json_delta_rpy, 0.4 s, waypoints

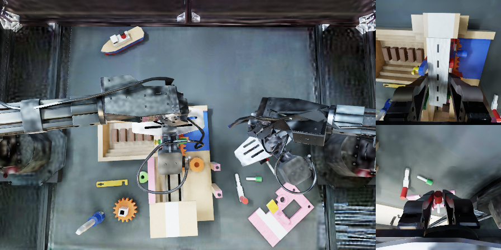R -9 -203 108, -41 -26 -87, 52 -86 2, 13. L 63 52 136, -10 11 -99, 8 -99 -12, 28. Camera 0 1 699, 12 0 -99, 1 -100 0

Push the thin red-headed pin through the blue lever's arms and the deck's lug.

{"right": {"position": {"x": 3.7, "y": 2.0, "z": 9.8}, "rotation": {"roll": -5.4, "pitch": 1.9, "yaw": -17.7}, "grip": 0.00}, "left": {"position": {"x": 0.0, "y": 0.0, "z": 0.1}, "rotation": {"roll": -0.1, "pitch": 0.0, "yaw": 0.1}, "grip": 0.00}}
